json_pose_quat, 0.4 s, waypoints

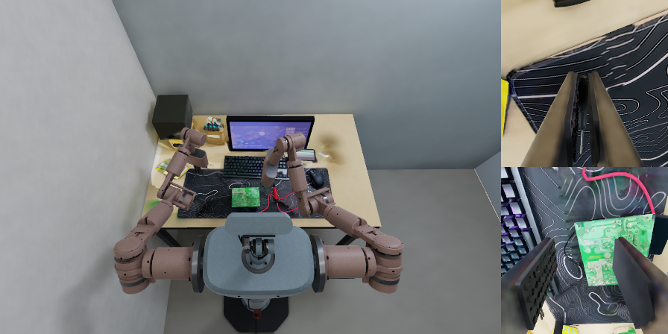R 443 -38 160, 2 19 -98, -99 14 0, 41. L 579 318 40, -1 0 -100, -36 -93 0, 6. Camera -154 14 1321, 50 1 -86, -1 -100 -1
{"right": {"position": [0.443, -0.038, 0.160], "rotation": [0.073, -0.652, 0.752, 0.066], "gripper": 0.041}, "left": {"position": [0.579, 0.318, 0.040], "rotation": [0.001, 0.984, -0.181, -0.004], "gripper": 0.006}}

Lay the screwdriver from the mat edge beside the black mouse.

{"right": {"gripper": 0.040}, "left": {"position": [0.542, 0.257, 0.102], "rotation": [0.023, 0.999, 0.043, -0.010], "gripper": 0.000}}
